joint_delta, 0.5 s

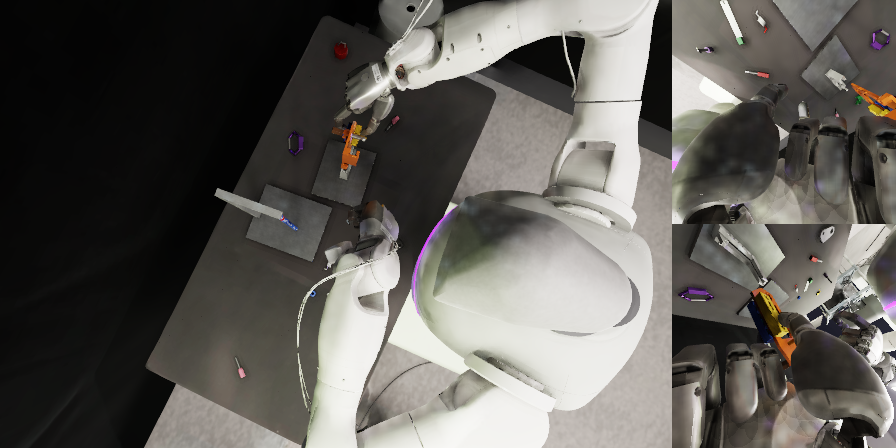R joints 139 -54 -72 103 -59 -9 21, 444 -193 227, -5 50 -86, -99 -14 -2, 30, tips -53 -67 200, -51 -106 200, -29 -70 100, -9 -76 95, 8 -85 85. L joints 97 -49 -5 126 -140 24 32, 318 14 241, 35 5 -93, 7 -100 -3, 28, tips -47 78 194, -44 113 194, -23 78 97, -4 79 90, 17 85 83. Camera 347 107 1089, 4 -9 -100, -90 -44 0

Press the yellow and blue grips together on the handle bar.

R473491518494484496493470i500501500 L500500500500500500500502i500500500
